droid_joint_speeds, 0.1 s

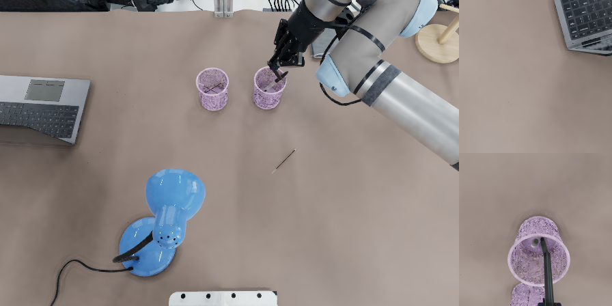R joints 55 -42 69 -66 140 140, 649 -137 181, -6 38 -92, -99 -15 0, 12. L joints -87 -79 -106 -89 -131 14, 415 810 227, 0 9 -100, -33 -94 -8, 87. Camera 188 -15 796, 34 -1 -94, -1 -100 1

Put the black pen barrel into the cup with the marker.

[-0.04, 0.00, -0.13, 0.15, -0.03, 0.04, 1.00, 0.00, 0.00, 0.00, 0.00, 0.00, 0.00, 0.00]
